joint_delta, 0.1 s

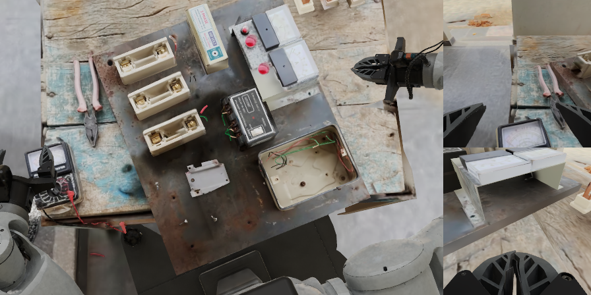R joints -77 -29 65 -46 41 -20 69, 403 -444 49, 49 66 -56, 81 -59 1, 2. L joints 92 -82 -116 -118 26 51 -62, 461 304 177, 79 -22 -57, -27 -96 -1, 79. Camera 148 -3 1218, 17 -7 -98, -36 -93 0

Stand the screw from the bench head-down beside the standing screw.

R465528506442502500472498
